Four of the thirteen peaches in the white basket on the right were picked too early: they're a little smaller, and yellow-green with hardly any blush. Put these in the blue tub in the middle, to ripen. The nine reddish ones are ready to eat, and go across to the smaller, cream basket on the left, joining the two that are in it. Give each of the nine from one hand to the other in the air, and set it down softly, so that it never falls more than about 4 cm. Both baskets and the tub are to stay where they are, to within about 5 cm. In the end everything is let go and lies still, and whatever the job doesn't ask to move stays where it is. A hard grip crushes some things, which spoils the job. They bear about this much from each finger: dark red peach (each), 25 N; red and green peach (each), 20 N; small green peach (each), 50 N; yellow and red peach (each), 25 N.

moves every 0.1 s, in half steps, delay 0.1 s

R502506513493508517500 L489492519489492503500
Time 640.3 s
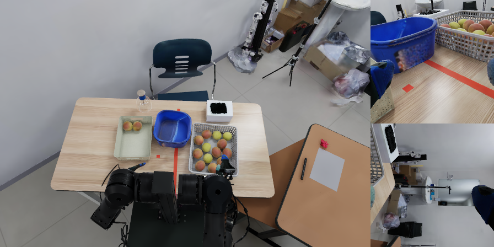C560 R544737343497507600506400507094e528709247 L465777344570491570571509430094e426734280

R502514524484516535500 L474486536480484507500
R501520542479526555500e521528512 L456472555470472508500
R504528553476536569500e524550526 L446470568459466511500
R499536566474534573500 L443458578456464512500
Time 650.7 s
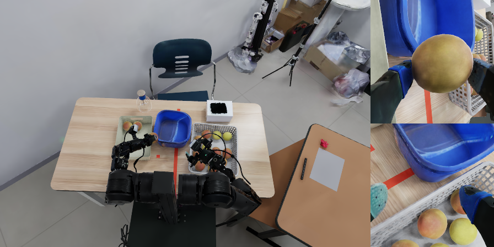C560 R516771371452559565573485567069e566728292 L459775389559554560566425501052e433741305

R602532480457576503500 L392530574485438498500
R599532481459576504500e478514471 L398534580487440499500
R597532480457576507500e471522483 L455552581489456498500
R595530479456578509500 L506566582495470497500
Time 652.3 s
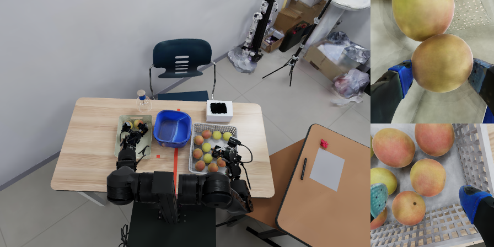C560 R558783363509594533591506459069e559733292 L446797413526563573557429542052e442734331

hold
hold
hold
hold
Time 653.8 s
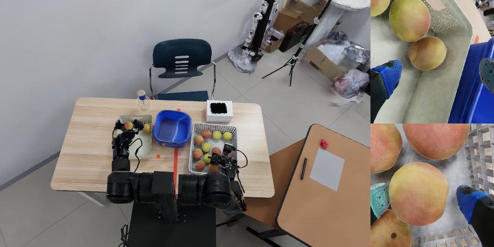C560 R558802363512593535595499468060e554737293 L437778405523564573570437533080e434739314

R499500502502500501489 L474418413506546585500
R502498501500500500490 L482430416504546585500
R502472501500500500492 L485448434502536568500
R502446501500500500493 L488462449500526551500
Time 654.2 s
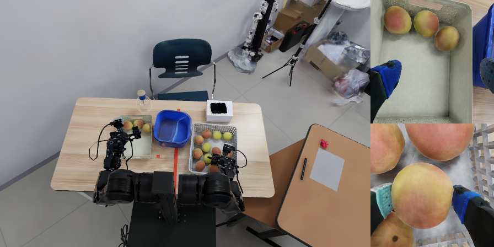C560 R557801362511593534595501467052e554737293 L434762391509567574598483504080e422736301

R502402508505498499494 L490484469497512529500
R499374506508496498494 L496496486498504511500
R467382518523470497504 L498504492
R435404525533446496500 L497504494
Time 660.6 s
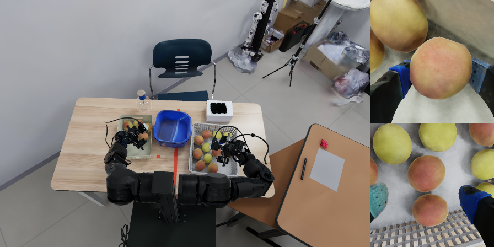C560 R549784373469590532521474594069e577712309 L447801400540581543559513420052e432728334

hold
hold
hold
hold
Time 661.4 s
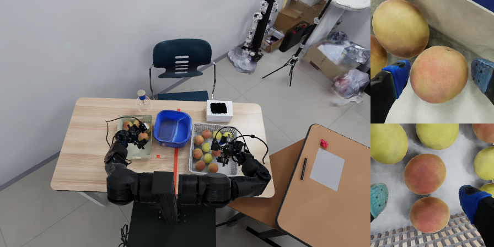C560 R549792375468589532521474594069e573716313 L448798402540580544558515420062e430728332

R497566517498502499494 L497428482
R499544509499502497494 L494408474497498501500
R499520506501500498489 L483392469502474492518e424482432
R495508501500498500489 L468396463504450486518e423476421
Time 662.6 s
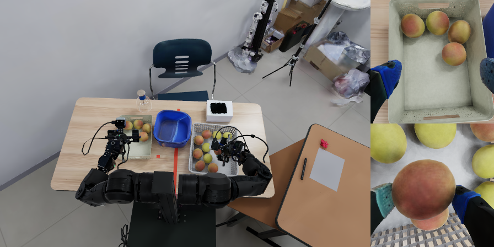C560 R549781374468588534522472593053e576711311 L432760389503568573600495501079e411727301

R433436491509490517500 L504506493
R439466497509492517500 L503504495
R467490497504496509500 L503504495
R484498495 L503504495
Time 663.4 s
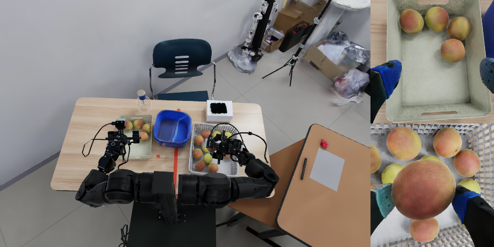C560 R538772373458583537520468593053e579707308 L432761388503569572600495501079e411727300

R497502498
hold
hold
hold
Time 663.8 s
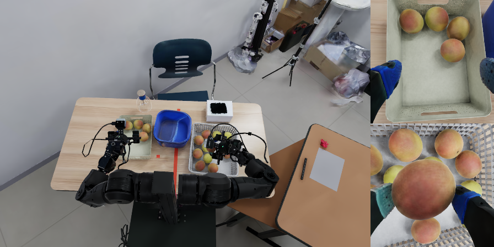C560 R538773373457583537520469593053e579708308 L432761388503569572600495500079e411727299

hold
R473500503504498509500 L525500489498510487494
R448498507509494517500 L552500479495518476494
R403494511516486528500 L583500465490528462500
R379494513522484534500 L608500454487538451500
R364492511524482539500 L617498450486542445500
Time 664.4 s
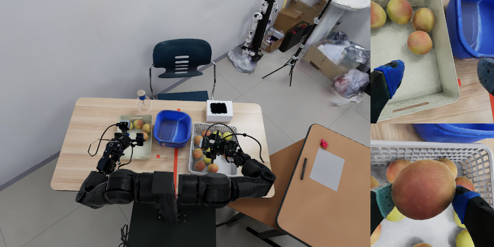C560 R521771376441569542520462590053e575713311 L449760382537568563593468480074e413729298

R365492509522482538500 L618498448485542443500
R371486503518484533500 L618506455483538446500
R375478497516486528500 L626510462484536449500
R406472487510492515507 L617518489491524464500e568550530
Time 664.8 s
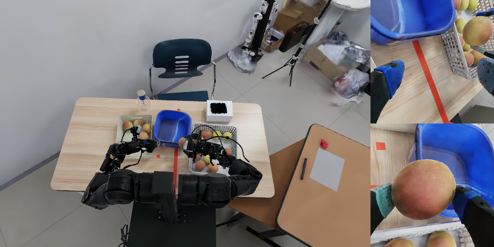C560 R495768377423547543520454586053e568722315 L474760371577551539564434461074e419733299

R433472480501498505500 L603530514496512479500e579548535
R468480488 L577524522499504490494
R482486494 L552516518500502496494
R496494500e494508494 L521506515501500498489
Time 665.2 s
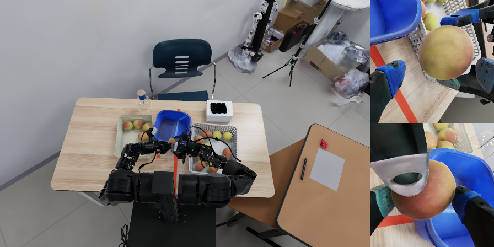C560 R488765374422546542520454586053e565725316 L490765373583545533555427459069e429740304

R497496501e494508494 L508504507500500500489
R494496499 L501500503502498501489
R494496499 L498504503499498502489
R495498497 L495504504499498502490
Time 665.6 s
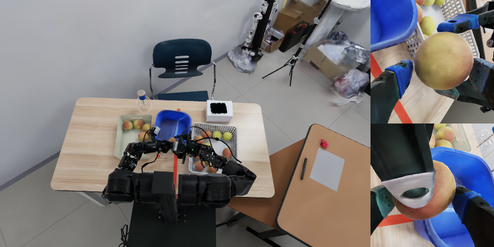C560 R488765375422546543521454586053e565726315 L491765373584544533554427458054e430740305

R495498497 L495506504499498502493
R495496497 L495506504499498502494
R495496497 L496504502499498502494
R495496497 L496504502499498502504
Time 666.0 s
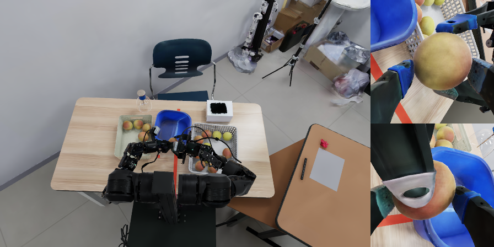C560 R488765375422546543521453586053e565726315 L491765373584544533554427458053e430740305

R497496498501498503521 L496504502
R498496499501498503521 L496504502
R530504501498504499513 L477496500502502501500
R561512506496508495500 L455490502
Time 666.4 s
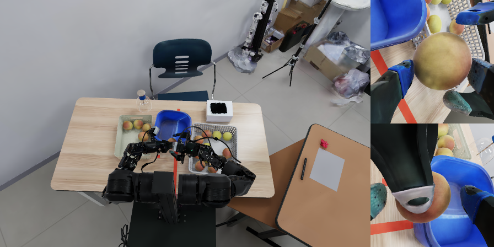C560 R486763374419542541520454586073e566725314 L490767374583546533556427460053e429739306

R596528514473534491500 L414504517510510527500
R611538520449558491500 L387518527516520551500e457472530
R606542520441566491495 L376516541524526567500e456464544
R601542522441568491495 L379514550526526571500
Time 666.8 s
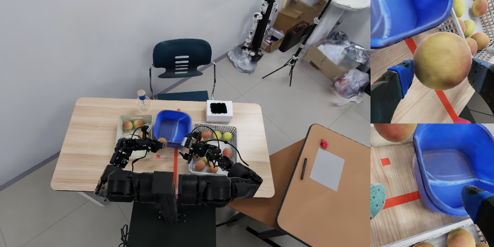C560 R504768377435557550548480586072e569723311 L470771378570566529569450447053e423735310

R596540521440570493492 L381514549527530576500
R597542520438570492494e489512503 L382516547525530577500
R596542519438570492500e480518514 L383516546523530576500
R590540520438570496500 L383516546524530574500
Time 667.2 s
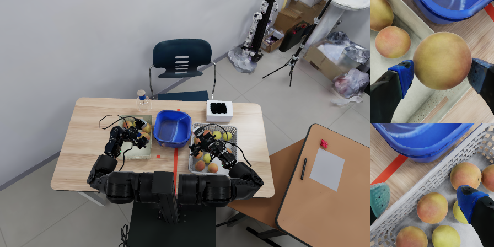C560 R521775380461580545583510554064e568723312 L446776387532589532569501427053e417729318

R589540515436568495500 L387526548523528571500e478462526
R590532520439568494500 L388538549522526570500e484466528
R571526513452554495500 L406562550514518552500
R558522508463544497500 L435582552507510527500
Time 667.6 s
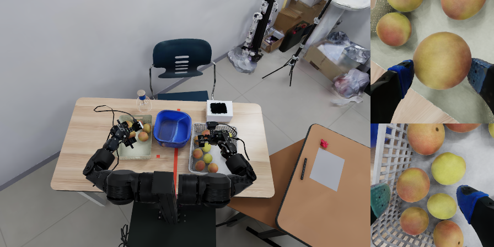C560 R535782384477595524597521508064e563725319 L423785397496590544545540420053e417724324

R535514500478524499500 L473578538501504510500
R521508496489510498500 L498560531
R511504493494504499500 L507536527
R509504492495502497500 L505524519
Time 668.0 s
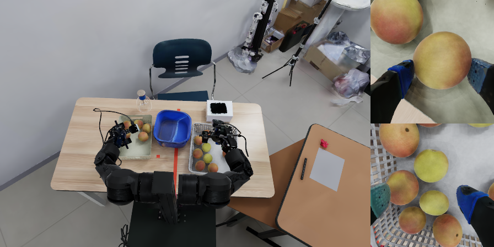C560 R539783385479596518598522497064e561725323 L418799402492590544542543420053e425725332

R509504492 L508510514
R509504492 L508500507
R507502495 L509496505
R506502497 L505498503
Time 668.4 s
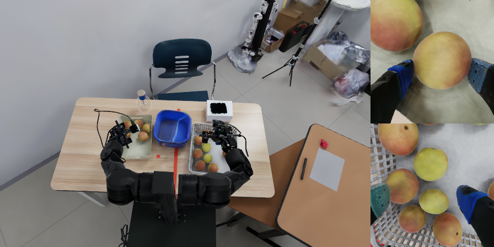C560 R539783384479596517598521496064e561725323 L418800404493589544542543420053e429724336

R505502499 L505500503
R503500499
R503500499 L504498500
L504498500
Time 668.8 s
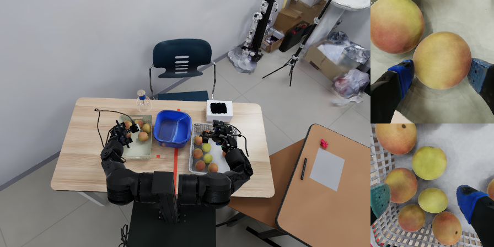C560 R539783384480597516598521495064e561724323 L419800404492589544542543420053e429724336

L503502499
L495502497
L497502498
hold
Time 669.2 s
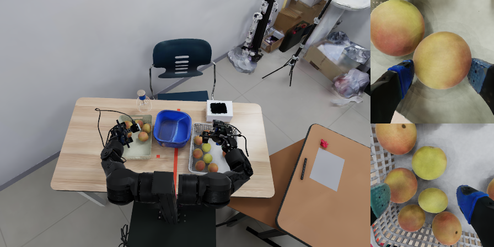C560 R539783384480597516598521495064e561725323 L419800404493589544542543420053e429724336

hold
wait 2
R499526502 L500498500500500500514
R499550506 L500498500500500500509
R486574504 L508478491
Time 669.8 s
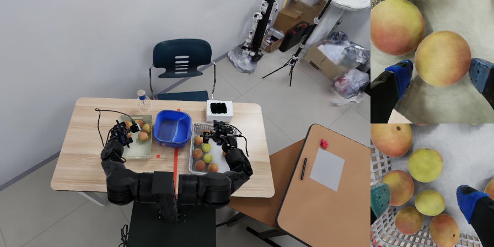C560 R540788384481597517598521495064e559725324 L419800404493589545542543420063e427725334

R479584504 L511458481
R483566502497502501494 L514428464502494492500
R488542500497502501494 L511408449504484489500
R494518503502500501489 L519404451515462467518
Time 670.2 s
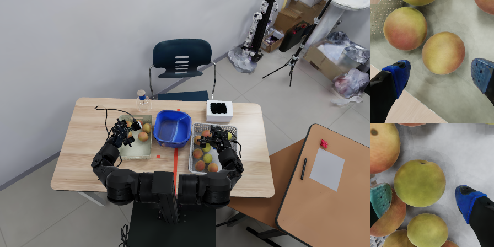C560 R538801385480597516598521494059e552728327 L424785400496589546548542423062e418725325

R495506501502500501489 L523414453520442449518e447488420
R497502501500500500489 L521434452521436445510e462490427
R496500502500500500489 L521446456520438447500
R501476498500500500489 L523456460518440446500
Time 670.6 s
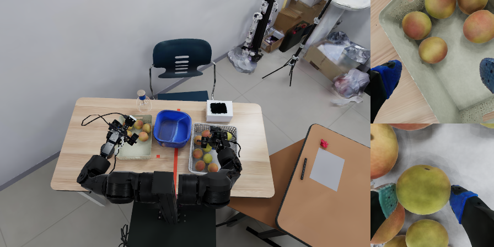C560 R537801385480597516598521494048e553728327 L429768394504578562590524464079e411724311

R506452497500498500489 L527460462517442447500
R516414500503498499494 L523472469512456459500
R518388501504500500494 L526480476510470467500
R487384511511494502494e531484486 L515492483504484481500
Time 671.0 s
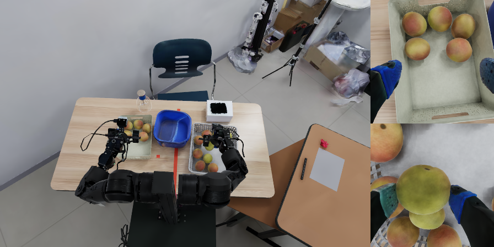C560 R540787383481597515598520494047e558726325 L432761389502570571600498499079e411727303

R457392519513490501504e512488500 L509500492500496493500
R437426521513488501500 L505502496
R442454520512488500500
R464480509507492500500
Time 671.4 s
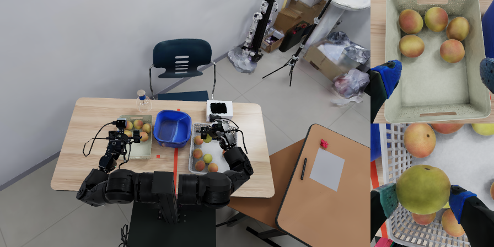C560 R532772387481596521598519501047e561724324 L433761388503570572600495501079e412728301

R482492503 L503498499
R497498501 L501500498
hold
R498498503
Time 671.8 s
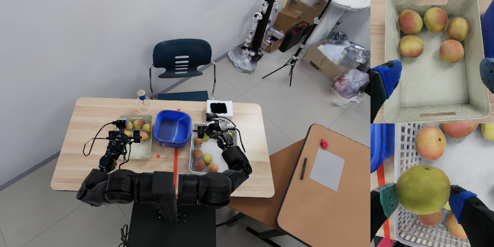C560 R530771387480595522598520503047e559724326 L433761388503570572600495501079e412728301

R498498503
hold
R470500512505498499500
R440502523511496497500
R396502536520490498500
R376502546526488494500
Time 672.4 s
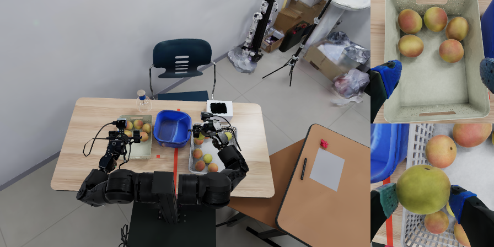C560 R520771392482594530598516507047e553726329 L433761388503570572600495501079e412728301

R361508549527486493500
R362512550527486493500
R387550539521490496500
R414588529516494496500
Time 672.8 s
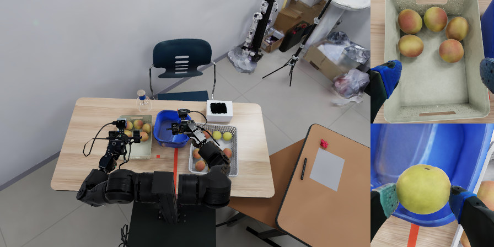C560 R492774402482586547598511519047e536728334 L433761388503570572600495501079e412728301

R458602508505498496500
R486598492
R503568495
R505542496
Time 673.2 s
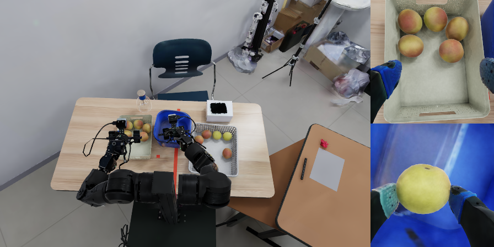C560 R488794402484586548598507520047e523729335 L433761388503570572600495501079e412728301

R496512502
R495500501
R496496502500500500514
R496494502500500500510
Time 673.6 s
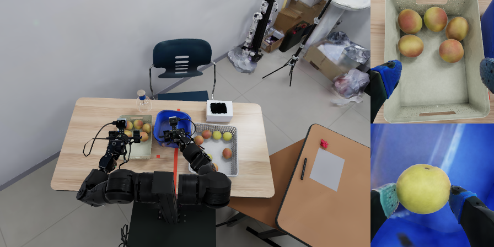C560 R487795403484586549598507520051e521728335 L433761388503570572600495501079e412728301

R497476501499500502505
R500460500
R507428504502500501500
R512406503504502500500
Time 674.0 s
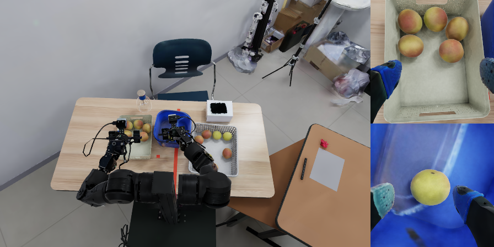C560 R487787403484586548598508519057e526729334 L433761388503570572600495501079e412728301

R513398501518510506513
R518402497529518510513
R519434488527518509508
R516456488523518509500
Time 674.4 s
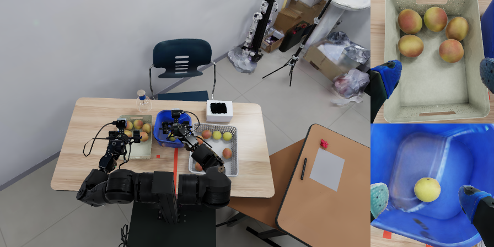C560 R491768403486576563599510510069e535731332 L433761388503570572600495501079e412728301

R508480493513510505500
R504494498e498510487
R504502500e495506493
R499504497
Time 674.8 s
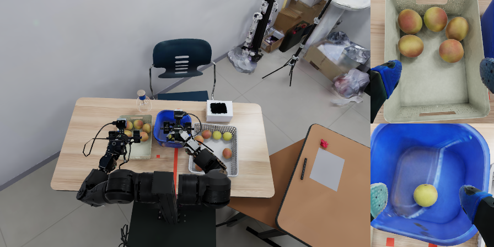C560 R493765403489572569599511505070e537733329 L433761388503570572600495501079e412728301

R495502497
hold
hold
hold
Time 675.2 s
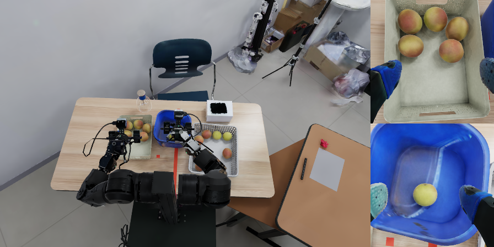C560 R493766402488572569599511505070e537733328 L433761388503570572600495501079e412728301

hold
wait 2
R517510487493484496500
R534518473487470490500
R571532458481454482500
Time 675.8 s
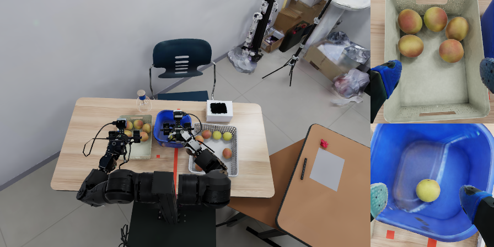C560 R495767400482575563598509516070e541732327 L433761388503570572600495501079e412728301

R582540443474440480500e581484476
R595542440474434478500e577478475
R593544436472432477500
R593544439472434477500
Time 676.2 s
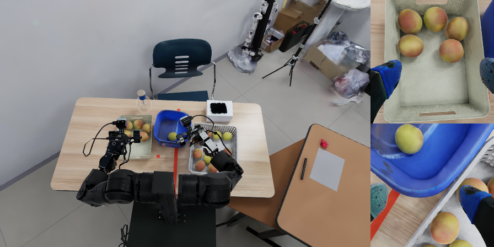C560 R509776386469589534579504561070e555728324 L433761388503570572600495501079e412728301

R595542444474436478500
R578532457479452481500
R561524466483466485500
R531512483492482493500
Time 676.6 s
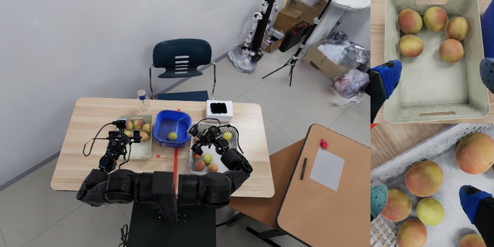C560 R523783376473596507550508586070e561724324 L433761388503570572600495501079e412728301

R518504497
R508500502
R506500501
R506500501
R506500501
R505500503
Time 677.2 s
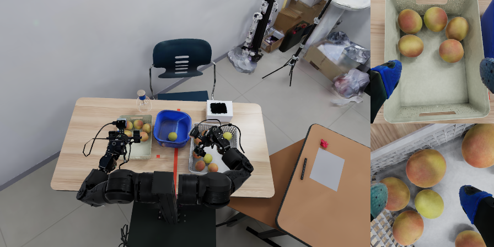C560 R525784375474596506549508587070e562723324 L433761388503570572600495501079e412728301

hold
hold
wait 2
R497524498
R492550498
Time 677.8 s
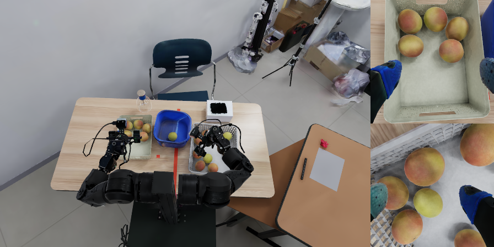C560 R526785376475596508549506587070e560724325 L433761388503570572600495501079e412728301

R485574494
R480588491
R485568489496500502494
R489544491496500502494
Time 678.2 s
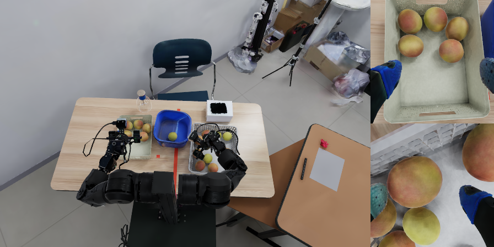C560 R524799376474596507549507587068e556726326 L433761388503570572600495501079e412728301

R495522497497500501489e493496512
R493508496498498499489e498494511
R494498503502500501489
R494498503501500503489
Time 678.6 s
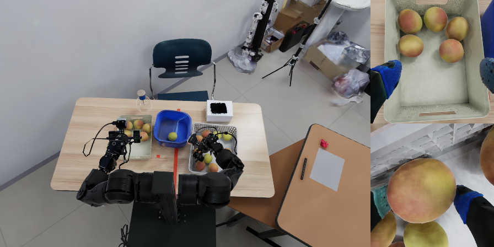C560 R524803375475597506549507587053e555727327 L433761388503570572600495501079e412728300

R497472501501500503492 L518500492498508492495
R501446503501500503493 L536498486497514482495
R501406505505498503494 L557498473494522474500
R499380506509496505494 L571498465491526467500
